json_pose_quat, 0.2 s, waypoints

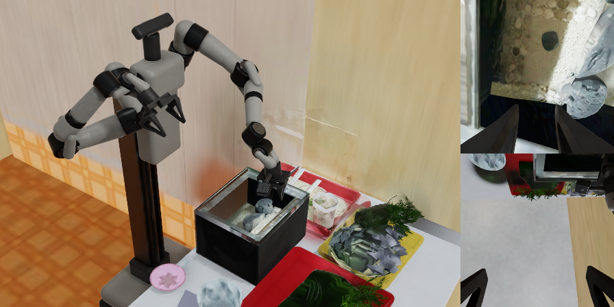R 281 -247 508, 78 2 -63, -1 100 2, 89. L 520 -7 187, 16 3 -99, -97 -17 -16, 33. Camera 1196 -1263 1337, -47 68 -56, 82 57 0
{"right": {"position": [0.281, -0.247, 0.508], "rotation": [0.431, 0.001, 0.902, 0.011], "gripper": 0.089}, "left": {"position": [0.520, -0.007, 0.187], "rotation": [0.062, -0.763, 0.641, -0.052], "gripper": 0.033}}

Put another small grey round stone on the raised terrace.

{"left": {"position": [0.526, 0.071, 0.237], "rotation": [0.057, -0.805, 0.585, -0.079]}}
